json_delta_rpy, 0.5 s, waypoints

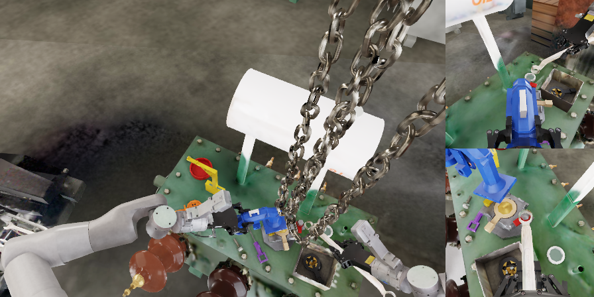R 501 -200 163, 28 67 -69, 92 -38 0, 16. L 454 69 209, 56 -72 -41, -79 -62 1, 32. Camera 149 0 1107, 47 22 -86, 43 -90 0

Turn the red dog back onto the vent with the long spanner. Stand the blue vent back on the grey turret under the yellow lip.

{"right": {"position": {"x": 0.0, "y": 0.2, "z": 0.1}, "rotation": {"roll": 0.1, "pitch": 0.0, "yaw": 0.0}, "grip": 0.00}, "left": {"position": {"x": 13.4, "y": -25.5, "z": 0.8}, "rotation": {"roll": -2.0, "pitch": -2.5, "yaw": -3.9}, "grip": 0.00}}
